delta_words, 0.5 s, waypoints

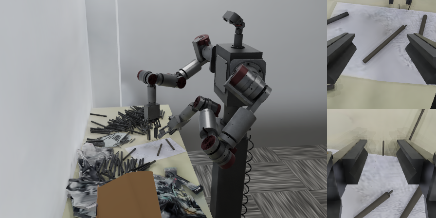R -66 830 1801, 0 100 0, 81 0 59, 35. L 8 735 1620, -43 71 57, 80 0 60, 58. Camera 856, 0 34 94, 100 0 0

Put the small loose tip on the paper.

R right 1 down 4 away 1 cw 1 close 10 L right 0 tipaway 0 open 1
